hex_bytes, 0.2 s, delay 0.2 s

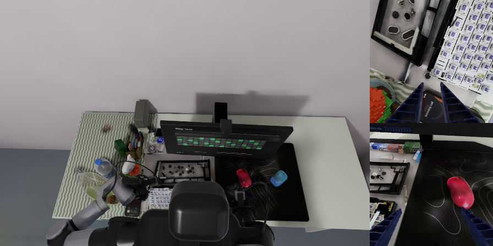R 223 1236 271, -9 56 82, 99 0 11, 103. L -226 1279 299, 29 93 24, 34 13 -93, 31. Camera 1339, -2 88 48, 100 2 0

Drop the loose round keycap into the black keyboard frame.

8008008008008008000007FC7C98326DF71C9E9B59
